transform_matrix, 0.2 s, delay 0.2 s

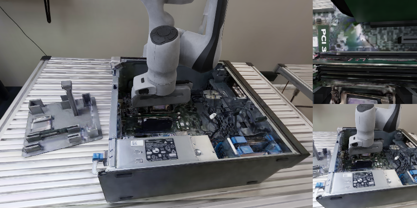R 336 101 43, -10 8 -99, 39 -92 -11, 76. Camera 765 150 477, -71 -11 -69, -26 96 11
matrix: 0.917 0.387 -0.098 0.336 0.395 -0.916 0.076 0.101 -0.061 -0.109 -0.992 0.043; gripper: 0.076

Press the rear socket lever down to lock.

matrix: 0.918 0.389 -0.079 0.331 0.389 -0.921 -0.016 0.093 -0.079 -0.016 -0.997 0.093; gripper: 0.078
